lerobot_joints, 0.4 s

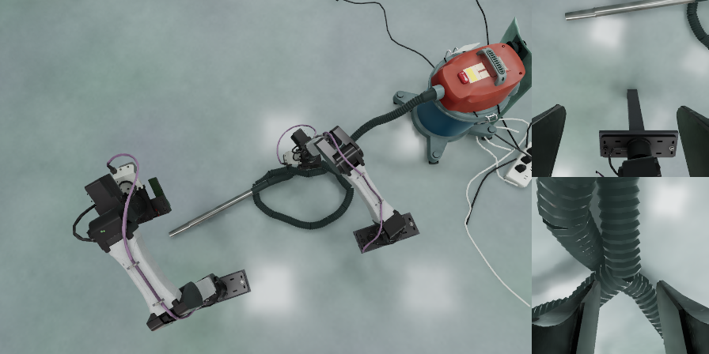R joints 19 155 85 -14 -1 -60, 398 -204 105, 10 5 -99, 98 -19 9, 45. L joints 12 86 110 -87 6 11, 274 356 631, 46 -1 -89, 0 -100 1, 87. Camera 0 -2 1499, 28 2 -96, -31 -94 -11
{"right_j1.pos": 18.7, "right_j2.pos": 154.8, "right_j3.pos": 85.4, "right_j4.pos": -14.4, "right_j5.pos": -1.3, "right_j6.pos": -60.4, "right_grip.pos": 52, "left_j1.pos": 11.9, "left_j2.pos": 86.0, "left_j3.pos": 110.0, "left_j4.pos": -87.5, "left_j5.pos": 5.8, "left_j6.pos": 10.5, "left_grip.pos": 100}

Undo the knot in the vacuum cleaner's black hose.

{"right_j1.pos": 17.0, "right_j2.pos": 163.4, "right_j3.pos": 92.2, "right_j4.pos": -13.1, "right_j5.pos": -5.8, "right_j6.pos": -64.0, "right_grip.pos": 51, "left_j1.pos": 11.9, "left_j2.pos": 86.0, "left_j3.pos": 110.0, "left_j4.pos": -87.5, "left_j5.pos": 5.8, "left_j6.pos": 10.5, "left_grip.pos": 100}
